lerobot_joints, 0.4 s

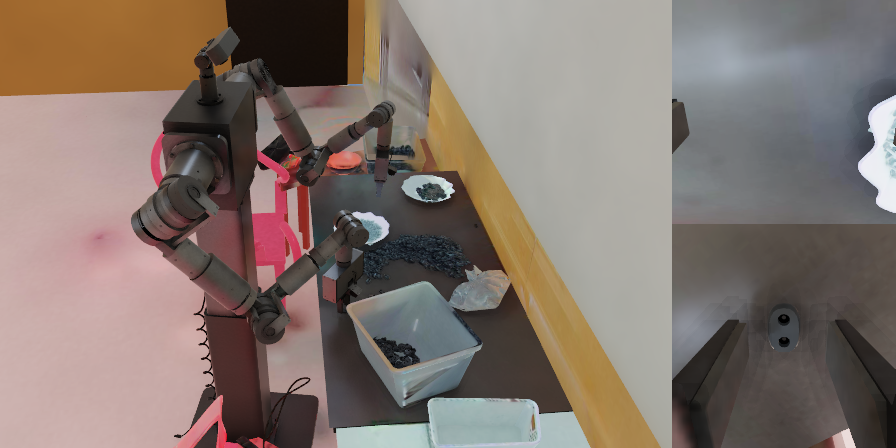R joints 130 -95 -117 -85 16 122 59, 371 -132 25, 0 0 -100, -44 -90 0, 29. L joints -115 -87 105 -109 -13 135 -22, 444 420 100, -5 0 -100, 0 -100 0, 80. Camera 499 -1560 1294, -9 82 -56, 99 10 0
{"right_j1.pos": 130.0, "right_j2.pos": -94.6, "right_j3.pos": -116.7, "right_j4.pos": -85.3, "right_j5.pos": 16.2, "right_j6.pos": 122.0, "right_j7.pos": 58.5, "right_grip.pos": 36, "left_j1.pos": -115.1, "left_j2.pos": -87.3, "left_j3.pos": 105.3, "left_j4.pos": -108.8, "left_j5.pos": -12.9, "left_j6.pos": 134.5, "left_j7.pos": -21.7, "left_grip.pos": 100}

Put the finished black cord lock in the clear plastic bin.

{"right_j1.pos": 129.8, "right_j2.pos": -94.6, "right_j3.pos": -117.1, "right_j4.pos": -84.7, "right_j5.pos": 16.0, "right_j6.pos": 121.1, "right_j7.pos": 58.6, "right_grip.pos": 36, "left_j1.pos": -115.1, "left_j2.pos": -87.3, "left_j3.pos": 105.3, "left_j4.pos": -108.8, "left_j5.pos": -12.9, "left_j6.pos": 134.5, "left_j7.pos": -21.7, "left_grip.pos": 100}
